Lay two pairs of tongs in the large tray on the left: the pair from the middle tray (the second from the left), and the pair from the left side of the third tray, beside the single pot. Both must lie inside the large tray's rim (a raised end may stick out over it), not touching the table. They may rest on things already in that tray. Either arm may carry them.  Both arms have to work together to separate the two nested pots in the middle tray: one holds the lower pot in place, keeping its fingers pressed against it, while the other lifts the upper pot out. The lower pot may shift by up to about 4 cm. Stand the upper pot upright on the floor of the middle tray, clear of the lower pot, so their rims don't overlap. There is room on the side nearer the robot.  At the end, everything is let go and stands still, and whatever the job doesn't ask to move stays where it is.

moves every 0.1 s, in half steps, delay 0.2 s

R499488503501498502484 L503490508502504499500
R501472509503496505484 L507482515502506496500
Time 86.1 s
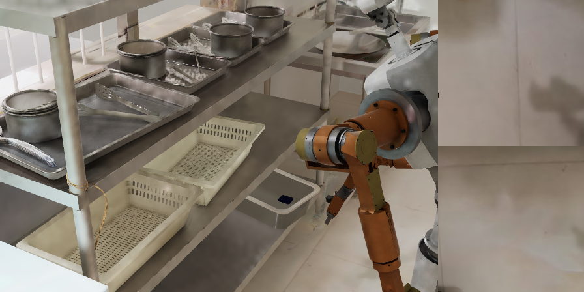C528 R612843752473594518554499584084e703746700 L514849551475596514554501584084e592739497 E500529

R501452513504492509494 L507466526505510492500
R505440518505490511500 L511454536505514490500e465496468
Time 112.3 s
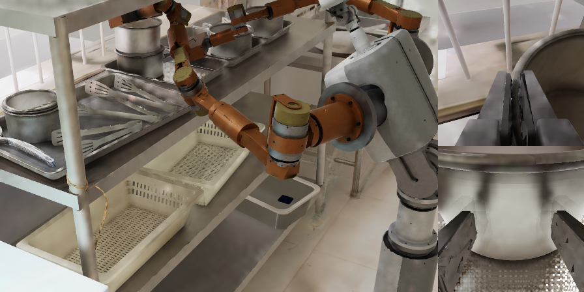C528 R452679762408537509510500600040e589629798 L414643753437538568574501568003e480650628 E500529

hold
hold
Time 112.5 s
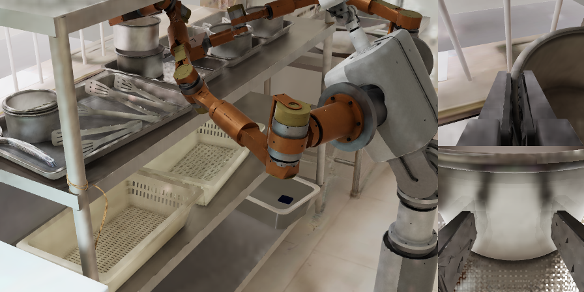C528 R452679762408537509510500600040e589629798 L414642753437538568573501568002e480649628 E500529

hold
hold
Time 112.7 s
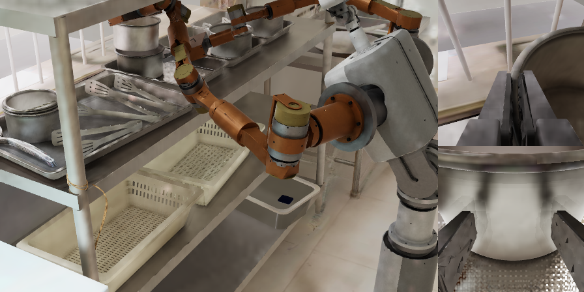C528 R452679762408537509510500600040e589629798 L414642753437538568573501568002e480648628 E500529

R509496499
R519494497
R542484499
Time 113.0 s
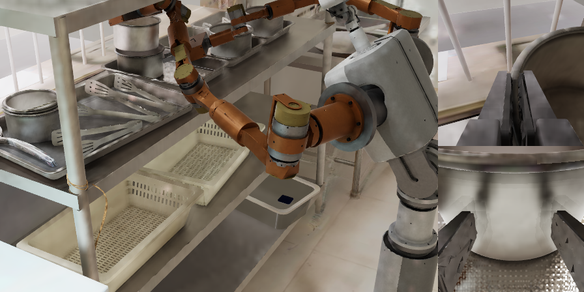C528 R453679761408537509509500600040e589629798 L414642753437538568573501568002e480648628 E500529

R562476503
R570468539501506502500
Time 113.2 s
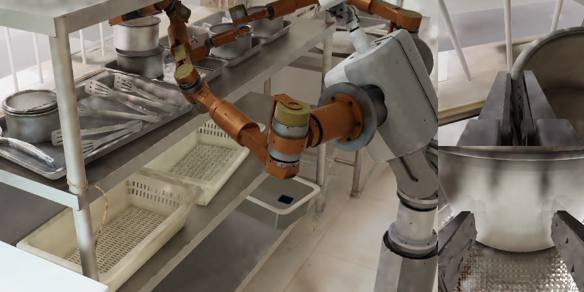C528 R455679760408538508508500600040e591628799 L414642753437538568573501568002e480648628 E500529

R570466569501510502500
R566466600502516503500 L502500499
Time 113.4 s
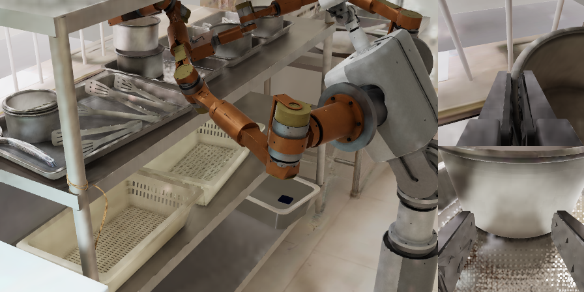C528 R462676760408538508509500600040e596626803 L413642752437538567573501568002e480648628 E500529

R562464617502518503500 L502498499
R554470608502518503500 L507498500
